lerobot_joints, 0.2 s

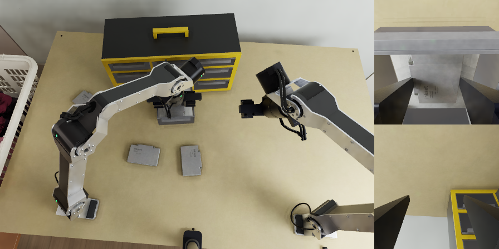R joints 37 86 73 -53 10 26, 301 -170 146, 41 6 -91, -14 99 0, 77. L joints -39 119 92 -53 -12 -48, 349 90 47, 26 4 -96, -13 99 1, 59. Camera -45 22 794, 40 3 -92, 7 -100 0
{"right_j1.pos": 37.0, "right_j2.pos": 86.1, "right_j3.pos": 72.7, "right_j4.pos": -53.2, "right_j5.pos": 10.4, "right_j6.pos": 26.1, "right_grip.pos": 88, "left_j1.pos": -38.7, "left_j2.pos": 118.7, "left_j3.pos": 92.1, "left_j4.pos": -53.1, "left_j5.pos": -11.5, "left_j6.pos": -47.8, "left_grip.pos": 68}

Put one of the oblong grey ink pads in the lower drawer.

{"right_j1.pos": 37.0, "right_j2.pos": 86.1, "right_j3.pos": 72.7, "right_j4.pos": -53.2, "right_j5.pos": 10.4, "right_j6.pos": 26.1, "right_grip.pos": 88, "left_j1.pos": -38.7, "left_j2.pos": 119.0, "left_j3.pos": 91.5, "left_j4.pos": -52.8, "left_j5.pos": -11.4, "left_j6.pos": -48.3, "left_grip.pos": 61}
